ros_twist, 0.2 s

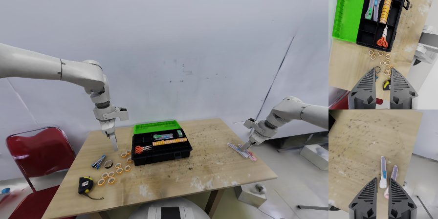R 431 -497 52, 21 12 -97, 48 -88 0, 42. L 348 288 187, 0 0 -100, -91 -41 0, 57. Base. Camera -120 26 672, 87 0 -50, -1 -100 -1

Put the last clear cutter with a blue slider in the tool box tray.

right_twist: {linear: {x: 0.085, y: 0.031, z: -0.042}, angular: {x: 0.02, y: -0.01, z: 0.00}}
right_gripper: {position: 0.044}
left_twist: {linear: {x: 0.000, y: 0.000, z: 0.000}, angular: {x: 0.00, y: 0.00, z: 0.00}}
left_gripper: {position: 0.058}
cmd_vel: {linear: {x: 0.000, y: 0.000}, angular: {z: 0.00}}
